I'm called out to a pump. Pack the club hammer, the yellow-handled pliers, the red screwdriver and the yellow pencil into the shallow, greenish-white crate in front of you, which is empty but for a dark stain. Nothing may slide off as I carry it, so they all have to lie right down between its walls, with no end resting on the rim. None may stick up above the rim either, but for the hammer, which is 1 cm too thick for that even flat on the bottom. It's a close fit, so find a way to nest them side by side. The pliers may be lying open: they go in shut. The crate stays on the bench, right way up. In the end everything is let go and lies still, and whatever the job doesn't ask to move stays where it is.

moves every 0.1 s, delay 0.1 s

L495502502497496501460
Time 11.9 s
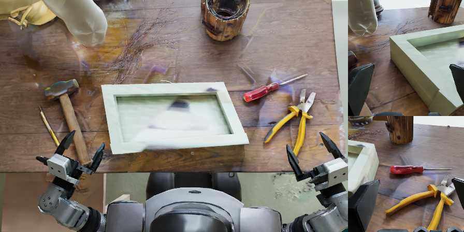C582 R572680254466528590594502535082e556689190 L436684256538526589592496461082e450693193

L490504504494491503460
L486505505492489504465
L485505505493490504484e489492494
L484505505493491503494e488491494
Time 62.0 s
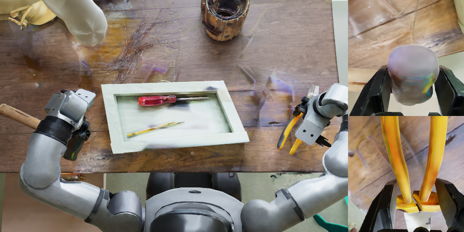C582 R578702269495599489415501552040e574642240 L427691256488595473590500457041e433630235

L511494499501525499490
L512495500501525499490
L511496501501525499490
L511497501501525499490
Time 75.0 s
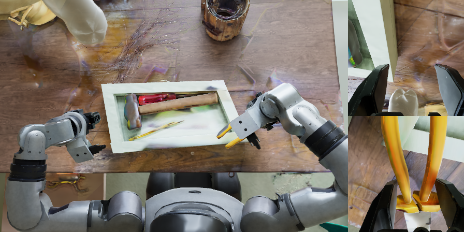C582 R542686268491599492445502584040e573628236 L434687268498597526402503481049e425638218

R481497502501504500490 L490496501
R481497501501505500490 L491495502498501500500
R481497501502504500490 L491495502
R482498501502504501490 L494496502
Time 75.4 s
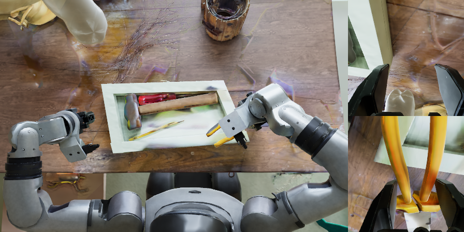C582 R536686268491599492450502587040e570627239 L430686268499597524402504481049e425637219

R481498502501504501490 L497498501
R482498502501504500490
R482497502501504500490
R482497501502505500490
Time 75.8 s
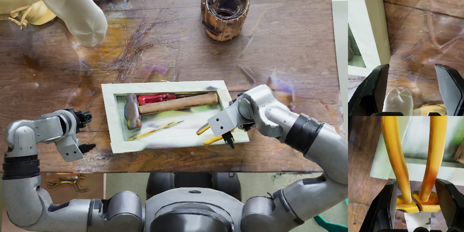C582 R530687268491599493455503589040e566626242 L430685268499597523402504481049e425637220

R482498501502505501490
R482498501502504501490
R481498502501504501490
R481498502501504500490
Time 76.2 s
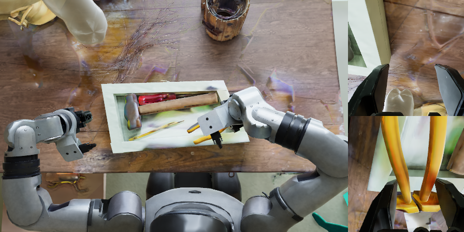C582 R524687267490599493460502592040e563625246 L430685268499597523402503482049e425637220

R482498503502505500490
R482497504502506501490
R482497503502505501490
R482498503502505501490
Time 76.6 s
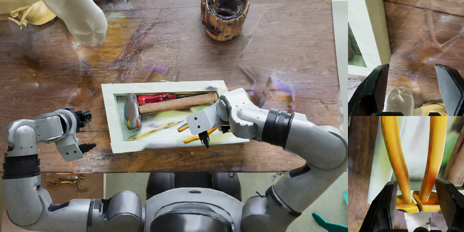C582 R518687267490599493466503594040e558625249 L430685268499597523402503482049e425637220

R482498503502505501490e488505510
R482498504502505501490e488506510
R483498504502505501490
R484497504502505501490
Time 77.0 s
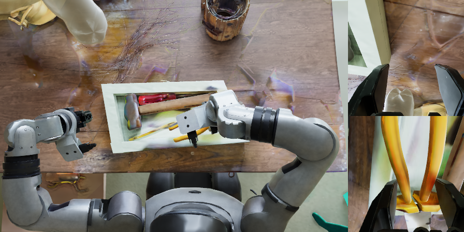C582 R513688267490599494471503596040e553626252 L430685268499597523402503482049e425637220

R485498503502505501490
R487498503502504501490
R488498503501504501490
R489498503501503501490
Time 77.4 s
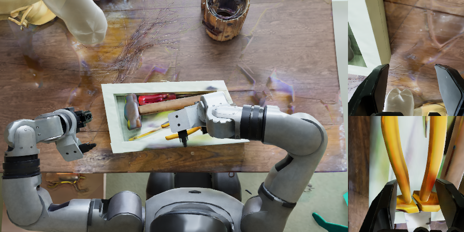C582 R509688267490599495476502597040e549627254 L430685268499597523402503482049e425637220

R489499502501503501490
R490499502502503501490
R490498502502502501490
R491498502501502501490
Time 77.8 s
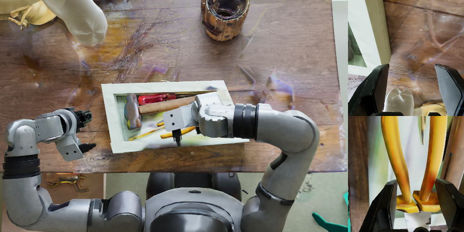C582 R506689267490599496480502598040e546628255 L430685268499597523402503482049e425637220

R492498502
R493498502501502501490
R493498502502502501490
R492499502502503501490
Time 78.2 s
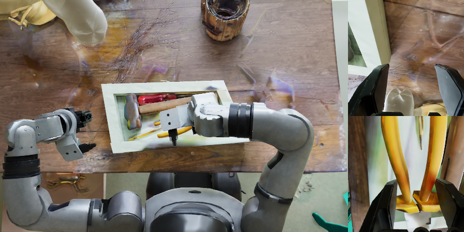C582 R504689267490599496482502598040e544628256 L430685268499597523402503482049e425637220

R492499502501503501490
R492499502501502502490
R492499502501502502490
R492499502501502501490
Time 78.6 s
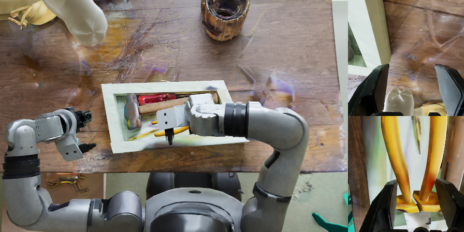C582 R503690267490599496485502599040e543629257 L430685268499597523402503482049e425637220

R492499501501502501490
R493498502502503501490
R494498502
R496497501
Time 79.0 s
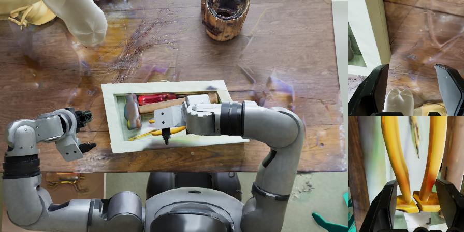C582 R501691267490599497488502599040e541630257 L430685268499597523402503482049e425637220

R497497501
R497497501
R497498502
R498498501
